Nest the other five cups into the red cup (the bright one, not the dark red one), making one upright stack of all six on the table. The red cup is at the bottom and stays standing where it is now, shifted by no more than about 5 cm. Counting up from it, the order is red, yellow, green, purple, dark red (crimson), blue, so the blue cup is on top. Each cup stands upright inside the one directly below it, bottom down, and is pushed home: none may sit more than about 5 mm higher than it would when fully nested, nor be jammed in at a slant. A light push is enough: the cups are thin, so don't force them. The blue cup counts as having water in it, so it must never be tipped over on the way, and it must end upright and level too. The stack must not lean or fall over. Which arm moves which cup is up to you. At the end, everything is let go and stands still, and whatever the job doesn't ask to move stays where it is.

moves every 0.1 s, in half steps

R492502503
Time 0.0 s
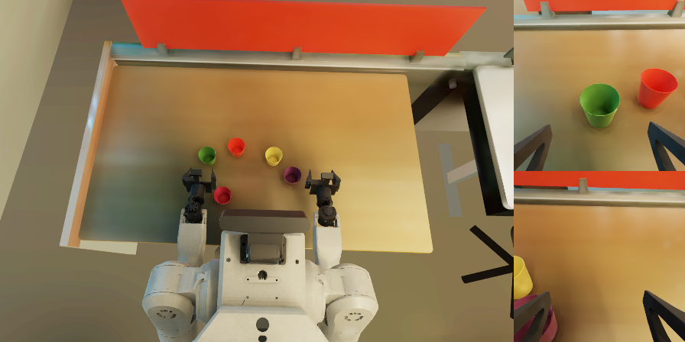C573 R576813352505536593600498496089e565802193 L451816355504538593600500496089e451802197

R484502509 L504498501
R463506518499492499500 L504498501
R446508524497484500500
R441508530494474498500
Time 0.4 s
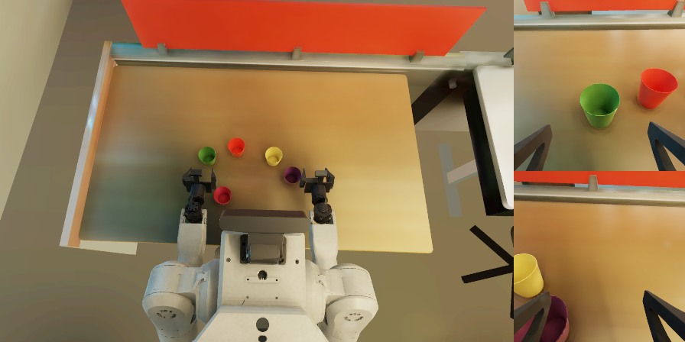C573 R568815355498538593600499503089e566803196 L451816355504538593600500496089e451802197

R442508532493466496500
R444506533493462496500
R445506532493462496500
R442508532493464496500
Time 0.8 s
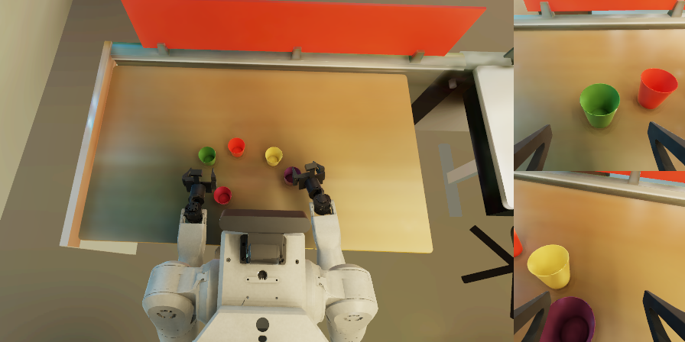C573 R556817361476544587596498528089e579806206 L451816355504538593600500496089e451802197

R442508532493464496500
R444508533493464496500
R445510534493462496500
R454512534493466496500
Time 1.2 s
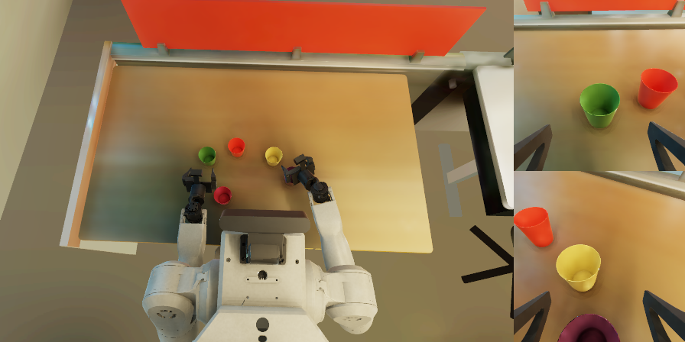C573 R544820366455550574586499552089e590807219 L451816355504538593600500496089e451802197

R461514532494470495500
R469514526497480497500
R473514521497486497500
R477514517499492499500
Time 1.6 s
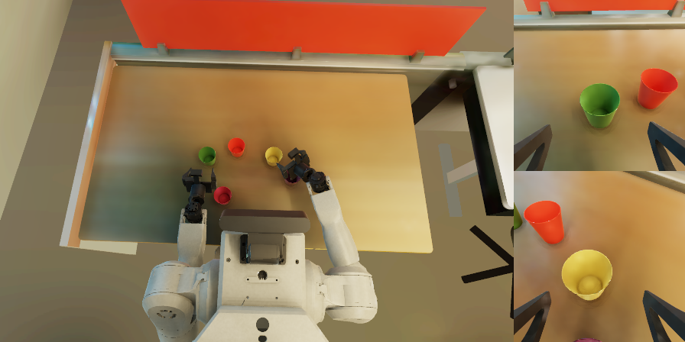C573 R538824371447553566578499562089e595807230 L451816355504538593600500496089e451802197

R474514512500492500500
R484510512
R486510509
R488508508
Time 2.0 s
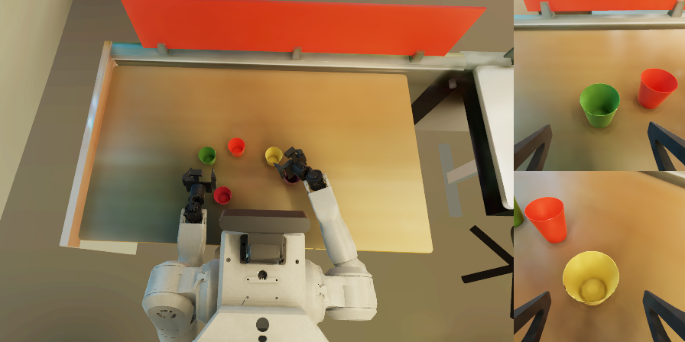C573 R536827372446554565577500564089e595807232 L451816355504538593600500496089e451802197

R486510506
R489508506
R491510508
R492508506
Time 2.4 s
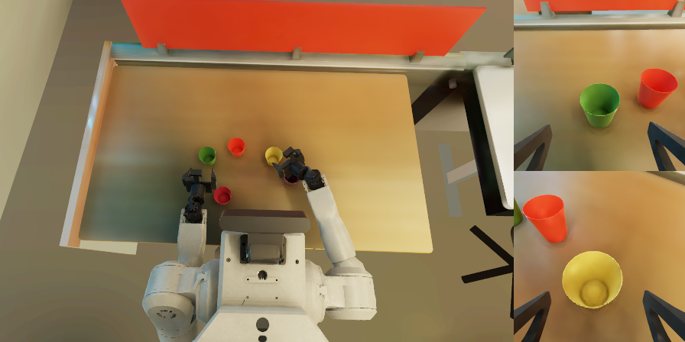C573 R534829373446554565576500564089e594808233 L451816355504538593600500496089e451802197

R490506505
R493500502
R494498500e507498504
R496498502
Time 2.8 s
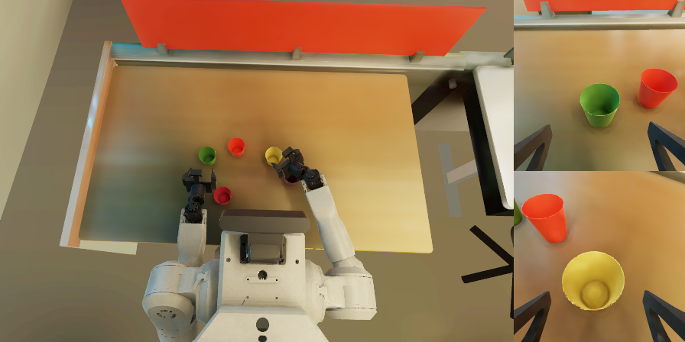C573 R533830373445554564576500565089e593808234 L451816355504538593600500496089e451802197

R496498502
hold
hold
hold
R496504502
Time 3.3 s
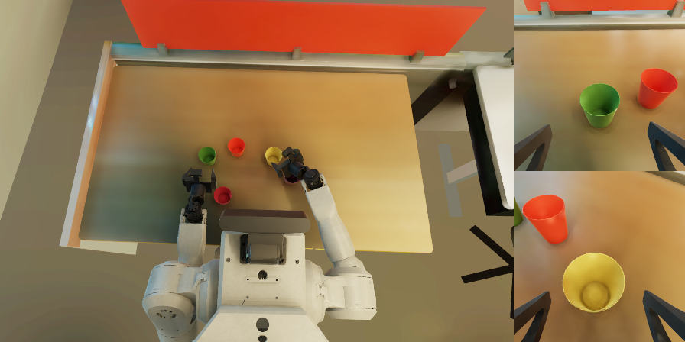C573 R533829374445553565576500565089e594808234 L451816355504538593600500496089e451802197

R495508503
R489518506
R486526509
R484524512
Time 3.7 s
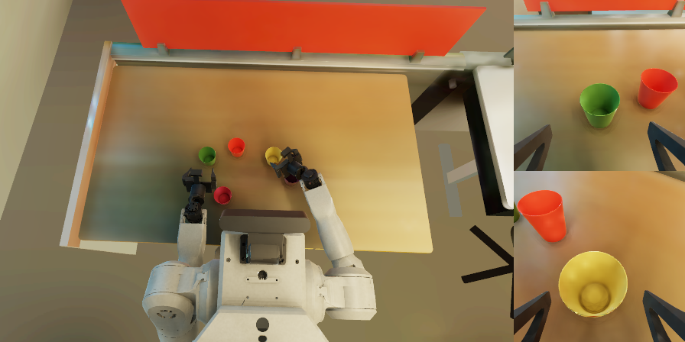C573 R532833375445553564576500565089e593808235 L451816355504538593600500496089e451802197

R484520512
R487512512
R488510513
R488508511
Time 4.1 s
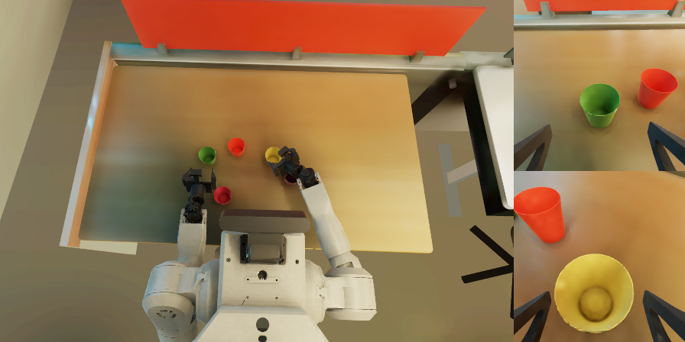C573 R530836377445553564576500565089e591809238 L451816355504538593600500496089e451802197

R488506511
R488504511
R488504511
R489502509
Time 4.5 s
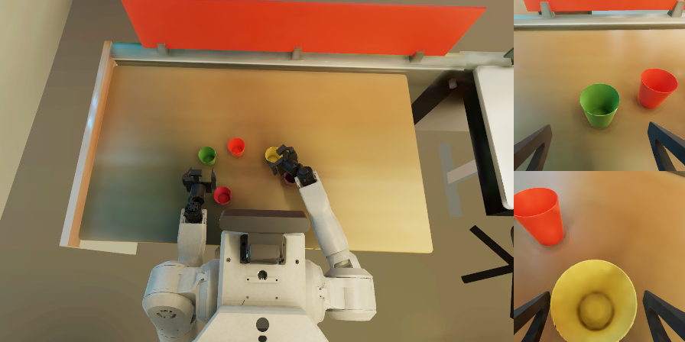C573 R528837379445553564576500565089e589809240 L451816355504538593600500496089e451802197

R491502508
R493502505500500500495
R495500503500500500495
R497500500500500500492
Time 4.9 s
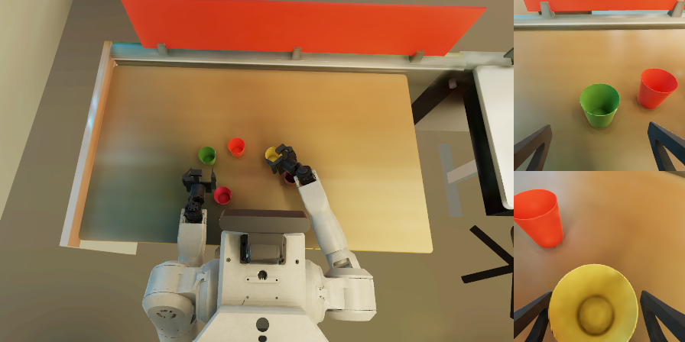C573 R527837380445553565576500565083e589809241 L451816355504538593600500496089e451802197

R497502500500500500492
R499502499500500500492
R499502499500500500495
hold
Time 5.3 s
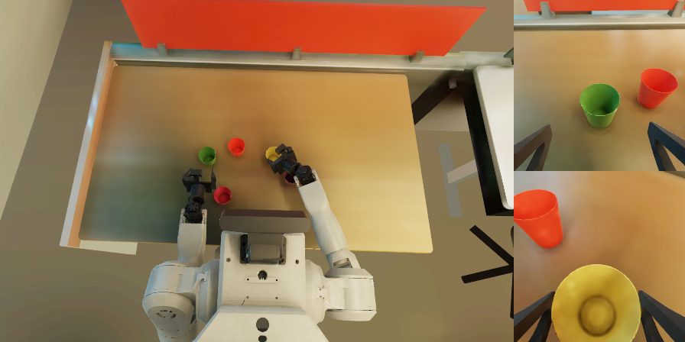C573 R527837380445553565576500565079e589809241 L451816355504538593600500496089e451802197

R500490500500500500495
R503480500500500500506
R500458500 L499504507
R497440500500498500500 L497508516
R490424505500484500500 L496518531493508502500
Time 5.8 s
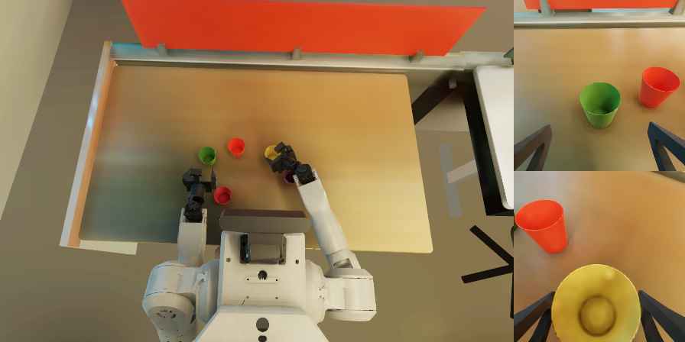C573 R526830379444554563575501566078e590809242 L451818356505539592600500495089e451803198

R488418508501472501500 L498520544487514502500e455520557
R499442513503480500500 L495510536492510501500
R501450511503482497500 L496510534493508502500
R487456502499478499500 L502522531489512501500
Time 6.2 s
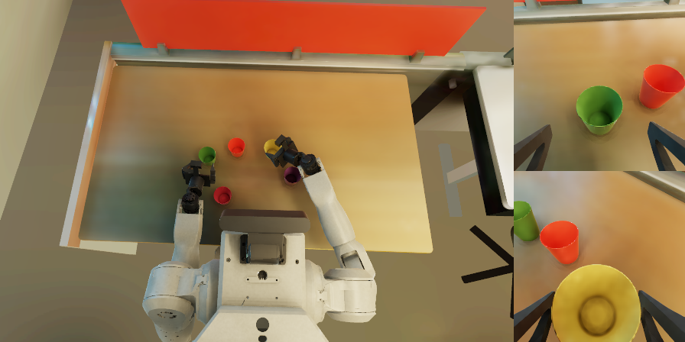C573 R523819380435554554564500577078e597806250 L451821363511545589599500488089e444806207

R477454499499474501500 L502530531487512502500
R491452513503480500500 L499518534492510503500
R492462512503486500500 L504514525494508500500
R486470506500488500500 L505516518494508500500
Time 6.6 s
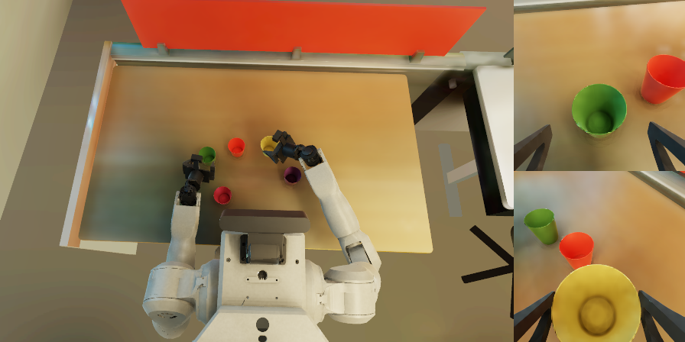C573 R520811382429553545553499585078e601803259 L451825368516550585598500482089e439807214

R485480505500492500500 L504516514
R483484501500494500500 L502514510
R492488503 L503506508
R495490503 L505506507
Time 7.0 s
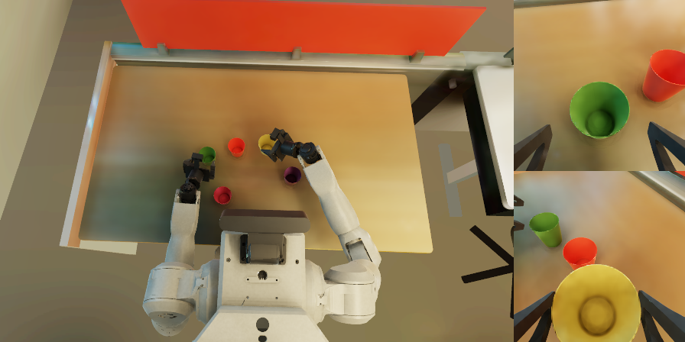C573 R518809382427553543551499586078e601802262 L450828369517552584598500481089e438808216

R489492501 L503510508
R485492502 L503512508
R485490505 L505512510
R488492505 L505508507
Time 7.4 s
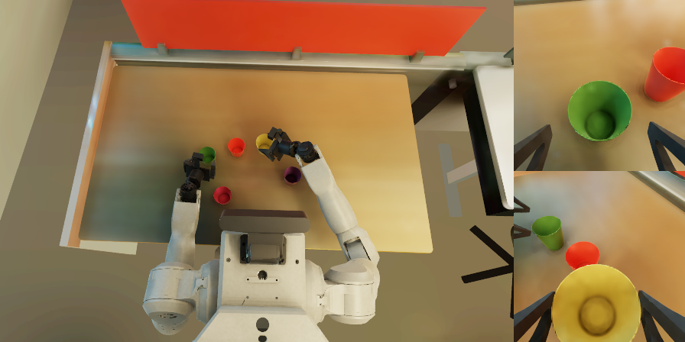C573 R515808382427553543550499587078e600803263 L451830371517552584598500480089e438808217

R492494503 L505506507
R496498502 L504502504
L503502503
Le490498502
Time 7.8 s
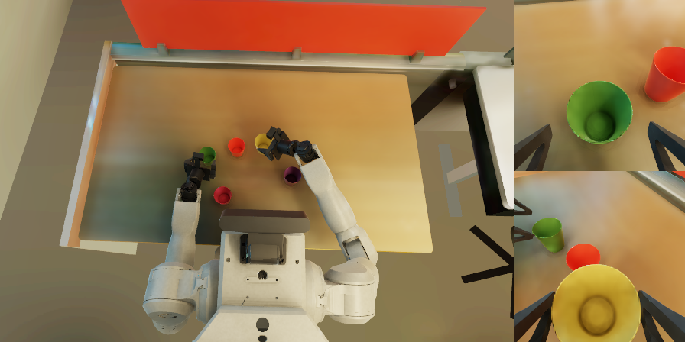C573 R514808383427553543550499587078e599803263 L451831371517552584598500480089e438808218

hold
hold
hold
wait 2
R493500502 L502504504
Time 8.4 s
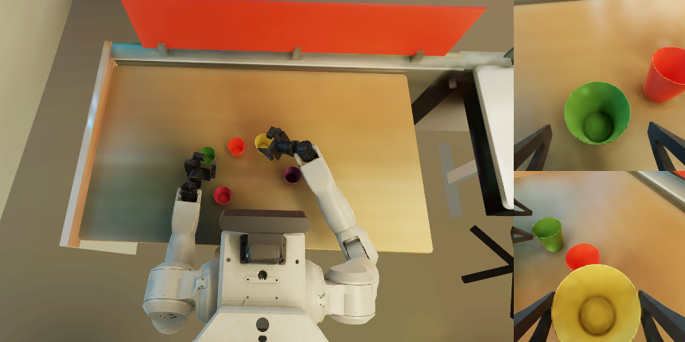C573 R514807383427553543550499587078e599803264 L451831371517552584598500480089e437808218

R483500504 L502508507
R461500508 L502516513
R444500512 L504520517
R433498515 L503520518
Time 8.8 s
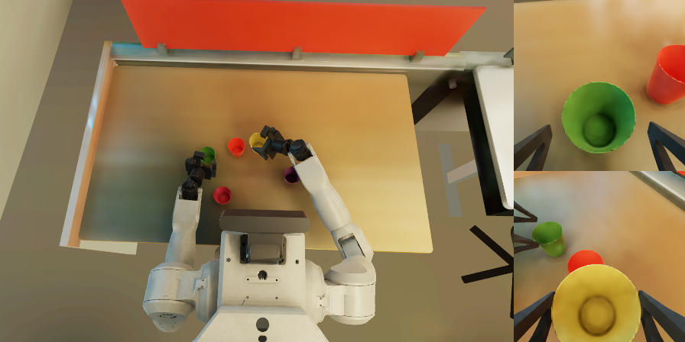C573 R507808384427554542550500587078e594804266 L451834374517552584598500480089e438809220

R429496517 L503516518
R429500517 L504510517
R429504517 L505508515
R430514516 L504506514
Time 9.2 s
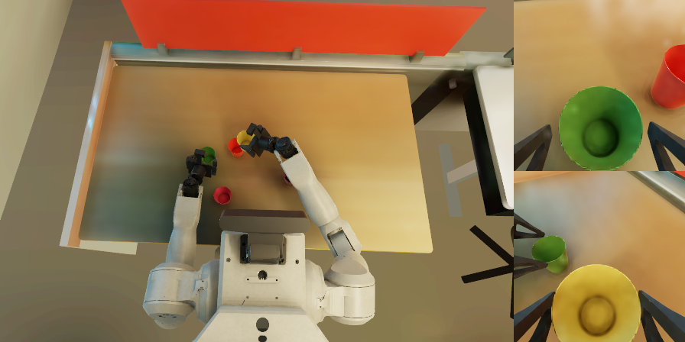C573 R493809387427553542550500587078e585805271 L452836377517552584598500480089e438809223

R433522515 L504506514
R448536510 L505506512
R459546507 L508504512
R478554504 L505502510
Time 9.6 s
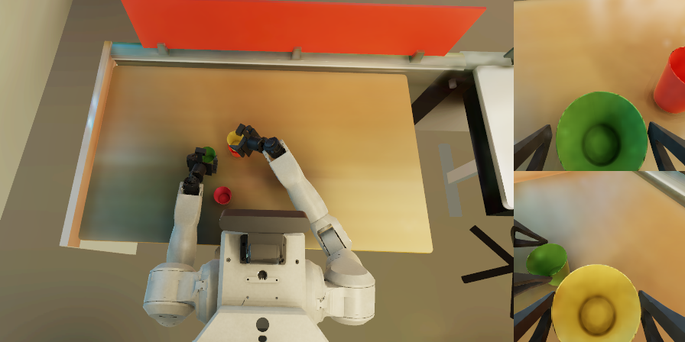C573 R483816389426553542549500587078e577805273 L452837379517552584598500480089e438810226

R493556502 L505502510
R500548500 L503502505500500500495
R500544497 L503502503500500500495
R498538496 L503500500500500500492
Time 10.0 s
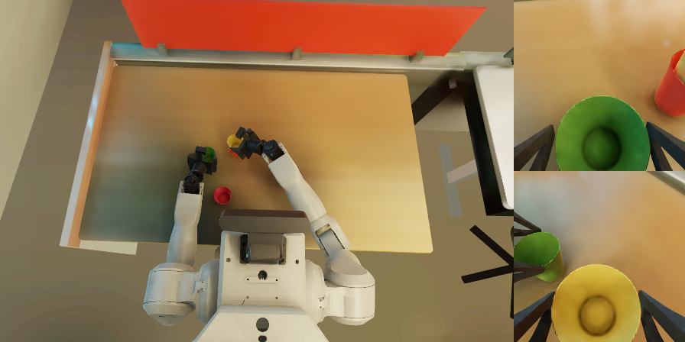C573 R484825390427553542550500587078e576806272 L452837380517552584598500480083e438810227

R498530496 L503502500500500500492
R497524497 L503500500500500500492
R499522499 L500500500500500500495
R499520499 L500500500500500500495
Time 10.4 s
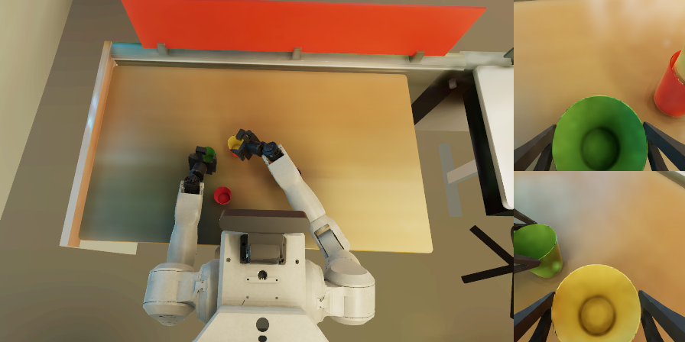C573 R484829390427553542550500587078e576806271 L452837380517552584598500480078e438810227

R497518497 L500500500500500500495
R497516497 L500500500500500500506
R498516496
R501516496
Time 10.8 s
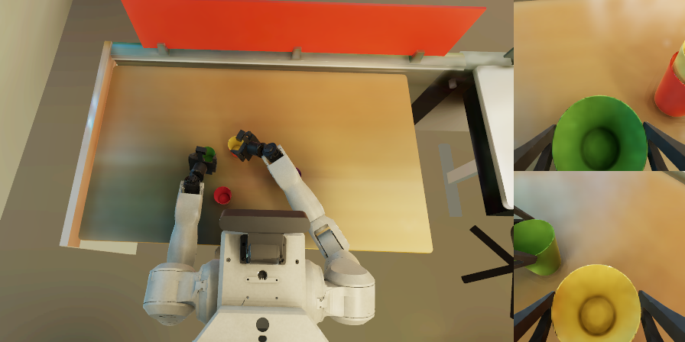C573 R484831390427553542550500587078e575806271 L452837380517552584598500480078e438810227

R505516497
R505512497
R503508497
R501506496
R501508496
R503508497
R503506497
